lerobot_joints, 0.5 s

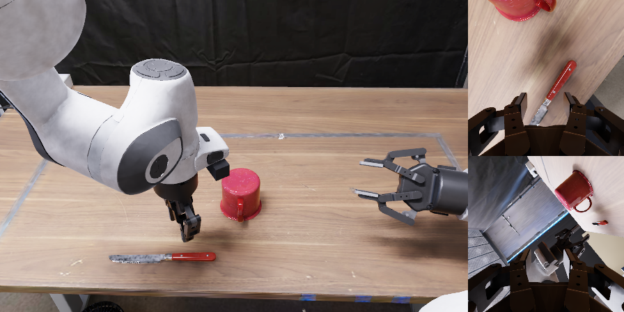R joints -20 26 -12 -137 74 80 -80, 421 -229 169, 24 97 0, -63 15 -77, 43. L joints -29 1 9 -157 7 161 -14, 383 107 88, 6 3 -100, -85 -52 -7, 47. Camera -89 -8 651, 76 2 -65, 2 -100 -1
{"right_j1.pos": -20.3, "right_j2.pos": 26.3, "right_j3.pos": -12.4, "right_j4.pos": -137.2, "right_j5.pos": 74.3, "right_j6.pos": 79.9, "right_j7.pos": -80.2, "right_grip.pos": 50, "left_j1.pos": -28.8, "left_j2.pos": 1.3, "left_j3.pos": 8.6, "left_j4.pos": -156.9, "left_j5.pos": 7.5, "left_j6.pos": 161.0, "left_j7.pos": -13.7, "left_grip.pos": 55}

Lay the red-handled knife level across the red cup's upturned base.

{"right_j1.pos": -20.3, "right_j2.pos": 26.3, "right_j3.pos": -12.4, "right_j4.pos": -137.2, "right_j5.pos": 74.3, "right_j6.pos": 79.9, "right_j7.pos": -80.2, "right_grip.pos": 50, "left_j1.pos": -27.5, "left_j2.pos": 5.1, "left_j3.pos": 8.6, "left_j4.pos": -158.7, "left_j5.pos": -2.4, "left_j6.pos": 164.5, "left_j7.pos": 20.8, "left_grip.pos": 55}
